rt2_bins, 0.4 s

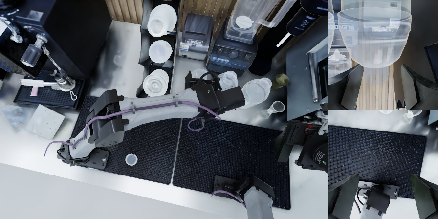R 148 -325 283, 64 8 -76, 12 -99 0, 86. L 360 -72 174, 76 16 -64, -20 98 0, 62. Camera 17 -15 740, 31 7 -95, 21 -98 0

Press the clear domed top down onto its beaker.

0 128 128 128 128 128 128 3 108 110 138 84 134 135 59
